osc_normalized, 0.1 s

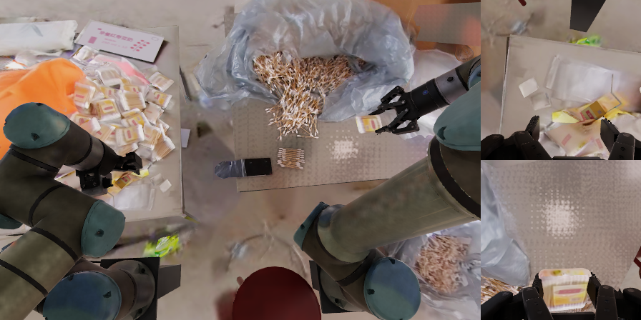R 431 -434 102, -4 53 -85, -100 -7 0, 53. L 297 302 104, 6 -3 -100, -20 98 -4, 71. Camera 79 5 762, 35 -3 -94, -4 -100 2

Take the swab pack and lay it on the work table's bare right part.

[-0.006, -0.091, -0.106, 0.002, 0.001, -0.008, 0.72, -0.058, 0.161, -0.020, 0.009, 0.022, 0.133, -0.64]
